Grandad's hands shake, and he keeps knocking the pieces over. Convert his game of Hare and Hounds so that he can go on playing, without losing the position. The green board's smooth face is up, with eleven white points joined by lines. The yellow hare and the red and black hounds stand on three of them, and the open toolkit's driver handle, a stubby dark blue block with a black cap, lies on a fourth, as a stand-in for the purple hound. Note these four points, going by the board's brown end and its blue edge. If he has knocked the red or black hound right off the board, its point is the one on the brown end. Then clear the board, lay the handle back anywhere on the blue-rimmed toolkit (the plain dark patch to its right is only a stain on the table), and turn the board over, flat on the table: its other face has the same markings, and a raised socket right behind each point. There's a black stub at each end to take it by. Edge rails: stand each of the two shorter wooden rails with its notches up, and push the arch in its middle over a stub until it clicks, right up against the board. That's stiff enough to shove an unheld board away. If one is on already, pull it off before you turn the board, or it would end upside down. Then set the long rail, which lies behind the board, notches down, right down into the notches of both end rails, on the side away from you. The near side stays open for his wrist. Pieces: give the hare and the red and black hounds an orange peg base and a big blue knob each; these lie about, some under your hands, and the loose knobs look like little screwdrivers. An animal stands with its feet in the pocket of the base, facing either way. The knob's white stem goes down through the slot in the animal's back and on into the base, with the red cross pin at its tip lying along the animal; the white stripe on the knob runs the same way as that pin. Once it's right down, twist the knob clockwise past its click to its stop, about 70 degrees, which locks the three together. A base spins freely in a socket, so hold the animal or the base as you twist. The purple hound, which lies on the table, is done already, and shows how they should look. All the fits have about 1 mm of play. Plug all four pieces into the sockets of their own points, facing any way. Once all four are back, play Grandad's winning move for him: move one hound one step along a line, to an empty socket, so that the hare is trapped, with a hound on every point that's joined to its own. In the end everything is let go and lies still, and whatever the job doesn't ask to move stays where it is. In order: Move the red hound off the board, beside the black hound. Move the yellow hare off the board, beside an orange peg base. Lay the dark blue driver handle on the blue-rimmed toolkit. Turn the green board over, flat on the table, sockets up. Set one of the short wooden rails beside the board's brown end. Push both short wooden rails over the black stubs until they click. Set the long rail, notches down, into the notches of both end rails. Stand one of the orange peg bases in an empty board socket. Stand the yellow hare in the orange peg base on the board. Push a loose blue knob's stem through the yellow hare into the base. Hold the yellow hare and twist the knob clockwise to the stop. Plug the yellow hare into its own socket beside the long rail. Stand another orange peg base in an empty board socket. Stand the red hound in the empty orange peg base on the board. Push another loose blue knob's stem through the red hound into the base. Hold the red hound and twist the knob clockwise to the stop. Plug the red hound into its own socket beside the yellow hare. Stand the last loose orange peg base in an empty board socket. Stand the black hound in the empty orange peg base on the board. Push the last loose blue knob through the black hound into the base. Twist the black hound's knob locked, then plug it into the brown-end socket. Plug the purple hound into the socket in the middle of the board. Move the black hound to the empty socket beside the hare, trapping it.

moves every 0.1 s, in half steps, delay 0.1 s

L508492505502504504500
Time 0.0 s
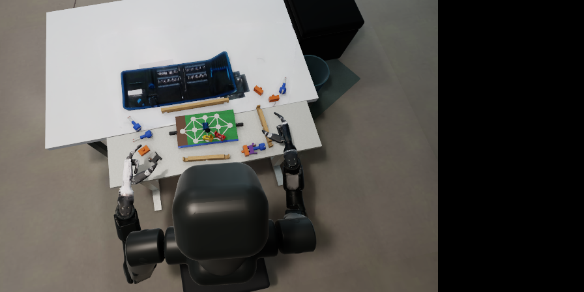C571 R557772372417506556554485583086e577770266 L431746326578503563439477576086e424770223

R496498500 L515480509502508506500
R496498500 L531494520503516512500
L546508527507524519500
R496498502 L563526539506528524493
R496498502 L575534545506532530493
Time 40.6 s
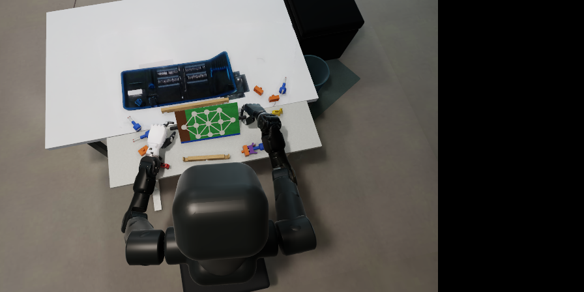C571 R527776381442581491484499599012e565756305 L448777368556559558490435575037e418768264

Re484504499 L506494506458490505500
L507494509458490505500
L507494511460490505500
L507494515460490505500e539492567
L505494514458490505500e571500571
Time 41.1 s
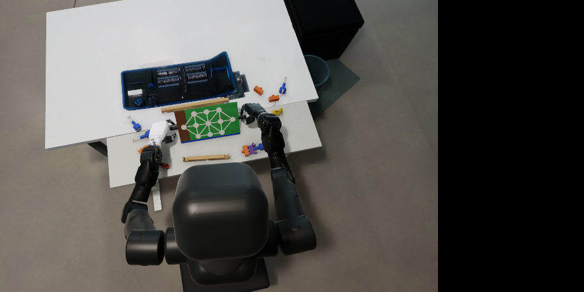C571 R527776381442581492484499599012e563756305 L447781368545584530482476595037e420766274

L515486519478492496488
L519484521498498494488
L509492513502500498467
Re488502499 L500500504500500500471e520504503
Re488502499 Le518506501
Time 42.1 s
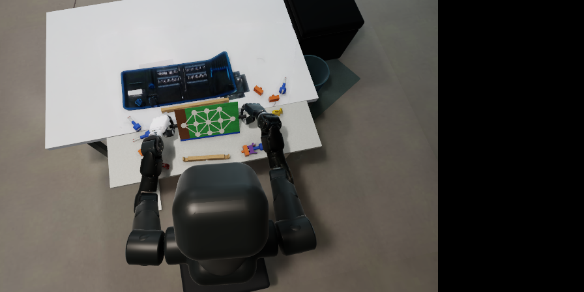C571 R527774382442581496484494599010e562758302 L449778370545586523479486597000e429766281

R502484494545500511494 L504478478
R505490490543502511495 L499476492e532506506
R507498492539502511500 L496482500e543508509
R505506492534502508500 L508486505
R505510492532502508500 L506492502
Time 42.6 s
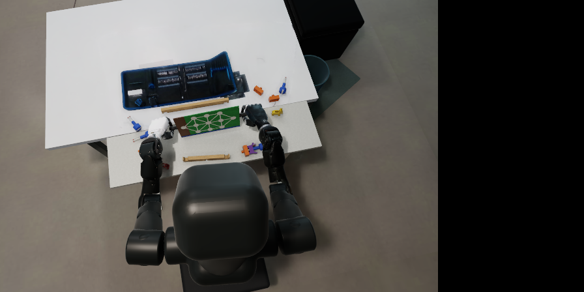C571 R527770382436573524486458590001e562765290 L449775367545586522479486597000e433768280

R504508494534502508500 L500494502
R502510494534500506500 L500492502e538504507
R502512494532500506500 L498492502e545506509
R502512494518500503500 L506494502
R502510494 L504494502
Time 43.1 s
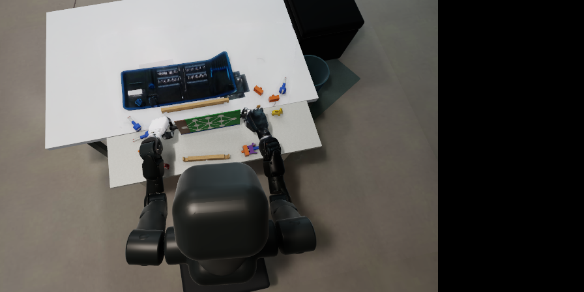C571 R527770382431558544490433573001e563769281 L449774367545586522479486597000e438768281

hold
hold
hold
hold
hold
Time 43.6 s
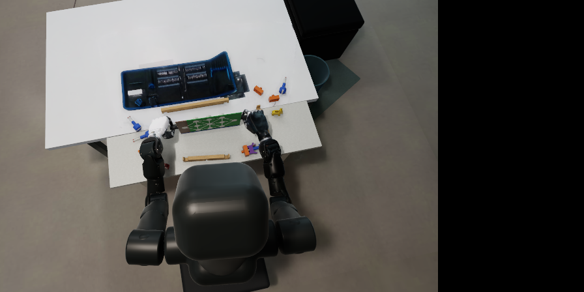C571 R528772381431558544490432573001e563770280 L449774367546586523479486597000e439768282

hold
hold
R500496502486502501514 L484502497489506489526
R500494502472504500512 L468502494480514477526
R498486504468504502515 L448498496478514474534
R498484506470504502511 L440498498478512476523
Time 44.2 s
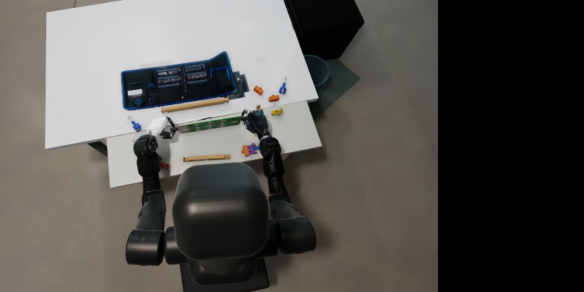C571 R527772380433565535491445583011e562769283 L447774366559580509487499599029e434766284

R499486508470504500512 L460498499487506487512
R501488508468504498510 L478498502496500498505e458486499
R503488508468504498513 L494500500e465492492
R503486508470504500510 L496506498
R503488508468504500512 L494504498
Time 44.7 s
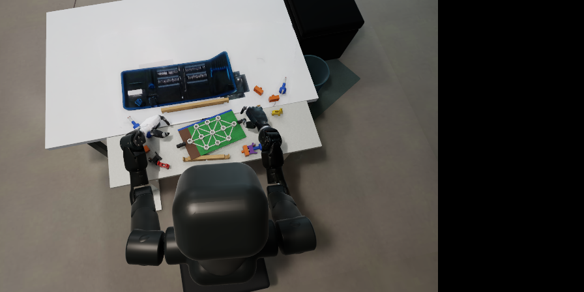C571 R527772380434573517493472596025e560764293 L442773366564577502490505599037e425762287

R503490508468504498510 L498504498
R503490508468504498512e480468553 L500504498
R502492506468504498509e478466553 Le476494494
R496490506482502501506 Le478494494
R492490505494500502500 L492502499
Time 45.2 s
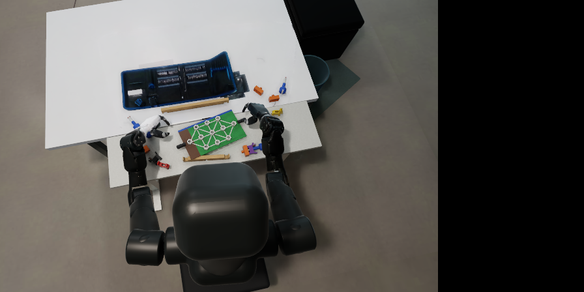C571 R529771381435576501496496600037e558759302 L443773366565576502491505599038e424762286

hold
R500504498
R500504498
hold
hold
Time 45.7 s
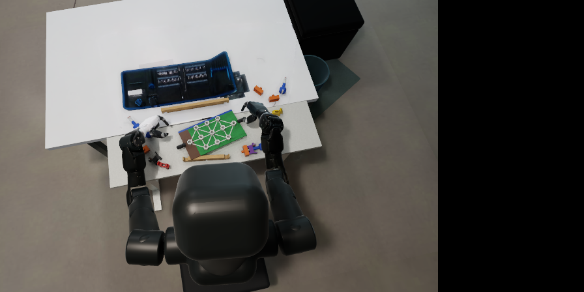C571 R528770381435576500496497600038e557758304 L442773366564577502490506599038e423761286

hold
hold
hold
R500482500500498500500 L500484500
R502464502498496502500 L500470500502498498500
R511480513494480504495 L498464494513490489495
